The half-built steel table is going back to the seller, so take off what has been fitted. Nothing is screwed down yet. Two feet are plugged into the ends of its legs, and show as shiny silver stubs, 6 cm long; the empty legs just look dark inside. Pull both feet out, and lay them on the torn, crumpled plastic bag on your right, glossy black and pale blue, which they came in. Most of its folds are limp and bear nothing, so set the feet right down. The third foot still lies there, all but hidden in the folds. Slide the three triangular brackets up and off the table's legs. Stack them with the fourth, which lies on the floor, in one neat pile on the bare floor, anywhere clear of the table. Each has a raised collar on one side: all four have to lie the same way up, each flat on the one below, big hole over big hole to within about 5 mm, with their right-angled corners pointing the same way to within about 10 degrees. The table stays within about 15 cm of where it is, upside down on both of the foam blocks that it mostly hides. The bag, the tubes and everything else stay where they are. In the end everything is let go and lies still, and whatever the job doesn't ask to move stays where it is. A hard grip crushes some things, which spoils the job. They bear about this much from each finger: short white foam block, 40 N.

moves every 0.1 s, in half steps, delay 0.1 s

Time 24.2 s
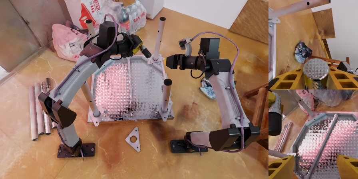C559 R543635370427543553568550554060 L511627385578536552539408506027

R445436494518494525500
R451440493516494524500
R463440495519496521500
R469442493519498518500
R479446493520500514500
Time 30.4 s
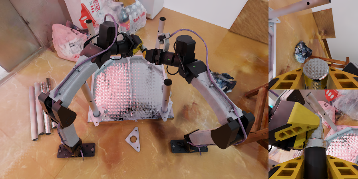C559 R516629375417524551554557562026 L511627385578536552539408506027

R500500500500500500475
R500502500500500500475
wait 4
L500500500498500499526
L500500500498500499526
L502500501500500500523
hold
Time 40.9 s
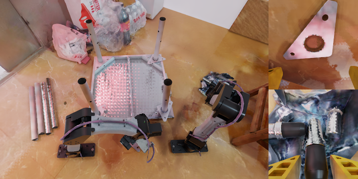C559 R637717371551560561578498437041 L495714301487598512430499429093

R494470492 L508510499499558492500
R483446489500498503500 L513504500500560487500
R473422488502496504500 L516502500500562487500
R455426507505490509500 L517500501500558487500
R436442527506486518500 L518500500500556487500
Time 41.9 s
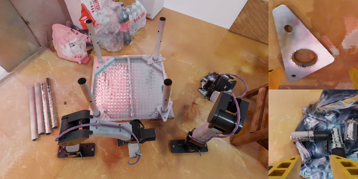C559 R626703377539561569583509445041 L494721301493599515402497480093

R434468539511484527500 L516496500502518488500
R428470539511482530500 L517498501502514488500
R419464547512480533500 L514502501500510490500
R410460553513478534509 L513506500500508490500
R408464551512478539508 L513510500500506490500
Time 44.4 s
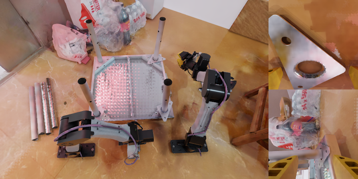C559 R577692425443517580522598495049 L496726301501599516400502491093

R450474498509476523500
R451484496506478521500
R459486497506482515500
R463486495505484512500
R467488496504484511500
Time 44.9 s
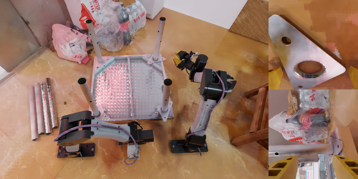C559 R571690426434506575508600499049 L496726301501599516400502491093

R467490493504484511500
R467492493502484510500
R471494494502486507500
R475494495502490504500
R483496496503492503500
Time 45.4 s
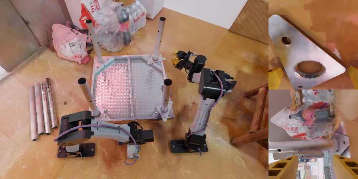C559 R568689425430502571503600500049 L496726301501599516400502491093

R484498497502494501500
R484500497502494501500
R484502497500494500500
R487502497
R491500498
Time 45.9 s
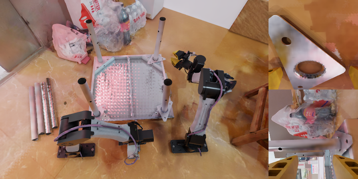C559 R567689425429501570502600501049 L496726301501599516400502491093

hold
hold
hold
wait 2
R499522504 L498500499502500501460
R496540507502498501500 L498500499502500501460
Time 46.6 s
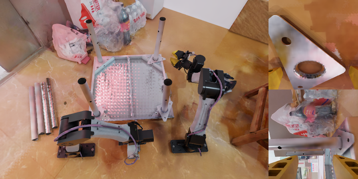C559 R566689425428501569502600501049 L496726301501599516400502491088

R493568512 L500500500500500500460
R487582513 L499500502500500500460
R488566511 L499500502500500500460
R482544516506498499500
R481526523508498499500
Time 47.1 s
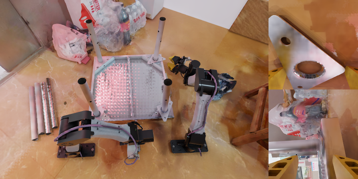C559 R564705427427502568501600498049 L496726301501599516400502491082

R475508531511500499500 L498488496500504500490
R469502531507502501500 L499478492500508500490
R473498527 L501468480500518500490
R480496525 L503458468500530500490
R493498518499506502500 L509458458501542496490
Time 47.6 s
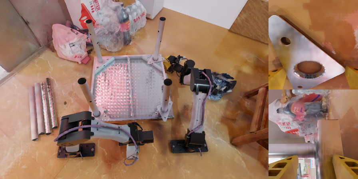C559 R557706432424499565502600504049 L495726299498599516400498498082

R504504511497506500500 L515460453501550493490
R508510506494506501500 L518468450499554492490
R508510506494506501500 L514476449501554493490
R508510506494506501500 L510482466499540494490
R506510505494506501500 L510486469498536493490
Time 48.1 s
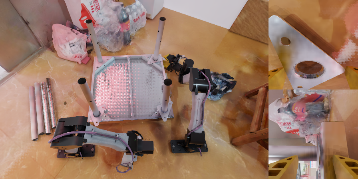C559 R557706433425498566502600505049 L496722290502599515403498526082

R505508504496504502500 L512490473499534492490
R505506504 L512490476499528492490
R503506500 L512494479499522489490
R503504500 L517496486499516489490
L515500489499514489490
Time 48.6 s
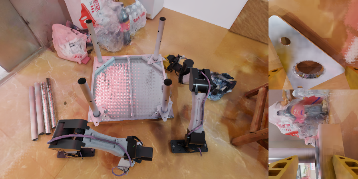C559 R557707434426499567502600503049 L496724285503599515410497543082

L518498491499510489490
L515502491498510490490
L515506491498508490490
L512508492499508492490
L512506492498506493490
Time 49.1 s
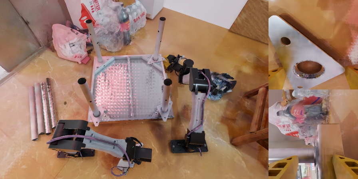C559 R557707434426499567501600502049 L497725284506599514412499547082

L512502495498506493490
L511500496499504494490
L510500498
L507500498
L507500498
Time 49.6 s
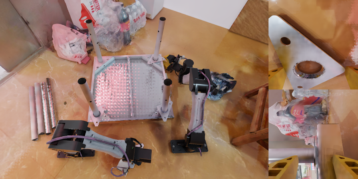C559 R557707434426499567501600502049 L498726284507599514412500548082

L507500498
L504500498
hold
hold
hold
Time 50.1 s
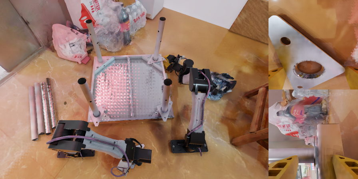C559 R557707434426499567501600502049 L499726283509599513413501549082

hold
R500498500501500498460 L500498500500500500514
R500498500501500498460 L500498500500500500513
R500498500501500498469 L500498500500500500512
R500498500501500498491 L500498500
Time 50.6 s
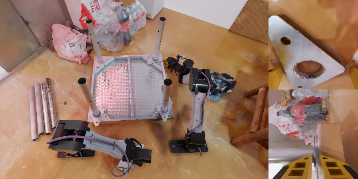C559 R557707434426499567501600502002 L499726283509599513413501549093

hold
L500500500
L500500500
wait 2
L500480500
L499462502
L500436503500496497500
L503412505498492493500
R500476500 L504418514495478491500
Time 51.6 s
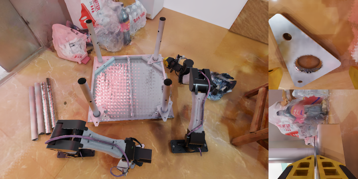C559 R557707434426499567502600503002 L499720283510599513413502549093

R500454500502500501499 L498436519493468489500
R498426499 L492462525492460491500
R500396497505500504499 L492476525489458491500
R500372497510500503499 L498480522489458488500
R500360497512500505499 L498482522489460488500
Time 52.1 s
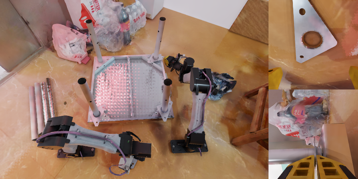C559 R557700434426500567502600503002 L499712287515598512406510532093

R499366494511500506499 L499484520490460487500
R499374494506500508499 L499486520489460485500
R501376496505502507499 L502484520489460485500
R501372496505500507499 L505484522487458484500
R503364497506502508499 L508482522488460483500
